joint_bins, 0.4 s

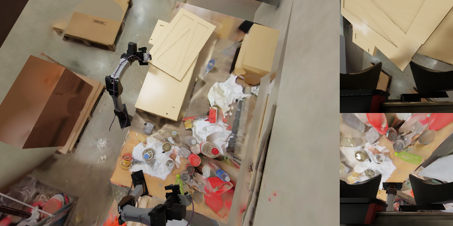R joints -11 86 109 -87 -6 -10, 277 -353 298, 47 2 -88, 1 -100 -2, 87. L joints 54 120 106 -32 30 70, 373 731 160, 75 19 -63, -23 -82 -52, 87. Camera 362 9 1239, 5 16 -99, 95 -31 0

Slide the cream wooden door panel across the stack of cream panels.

128 128 128 128 128 128 255 129 157 169 133 105 110 255
